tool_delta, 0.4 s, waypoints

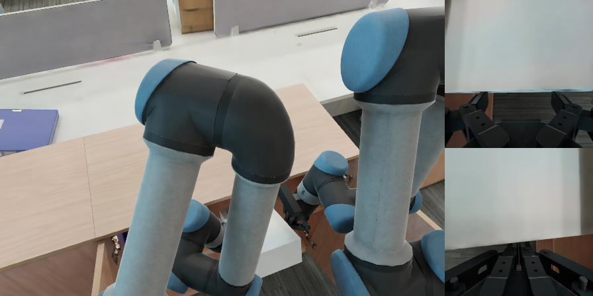R 201 908 462, -25 96 -9, -34 0 94, 1. L 38 911 379, 39 92 9, 35 -6 -93, 85. Camera 1263, 0 76 65, 100 0 0

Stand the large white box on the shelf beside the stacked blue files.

R494512518495501499499 L499485519505501503500
